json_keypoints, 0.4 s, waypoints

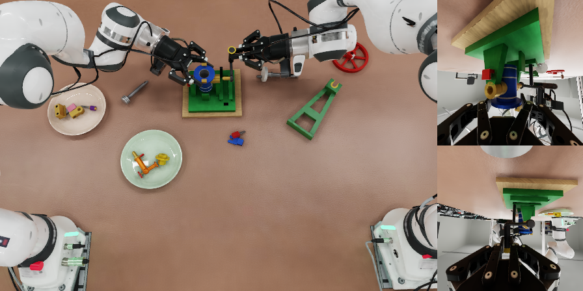R 546 -34 153, 2 97 -23, -100 1 -7, 17. L 484 58 130, -49 -83 -27, 86 -51 0, 68. Camera -66 13 1039, 33 1 -94, -2 -100 -2
{"right": {"points": [543.6, -150.3, 180.5, 564.6, -33.7, 154.1, 528.0, -33.4, 151.6]}, "left": {"points": [542.9, 158.1, 161.9, 522.1, 36.2, 129.6, 446.3, 80.7, 129.9]}}

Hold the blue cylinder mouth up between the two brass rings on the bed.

{"right": {"points": [541.0, -143.0, 182.5, 554.0, -26.4, 155.5, 534.1, -26.2, 154.2]}, "left": {"points": [542.9, 158.1, 161.9, 504.8, 46.4, 129.7, 463.7, 70.6, 129.8]}}
